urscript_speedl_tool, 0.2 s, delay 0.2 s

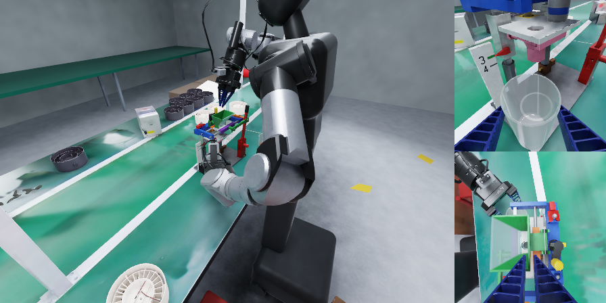R -25 331 858, -32 85 -42, -79 1 61, 13. L -60 546 734, -12 27 96, 99 2 12, 67. Camera 644, 0 56 83, 100 0 0

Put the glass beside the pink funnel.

speedl(in_tool([0.000, 0.000, 0.000, 0.00, 0.00, 0.00]), a=5) # right
rq_move(224) # right
speedl(in_tool([0.016, 0.012, 0.062, -0.03, -0.01, 0.02]), a=5) # left
rq_move(191) # left
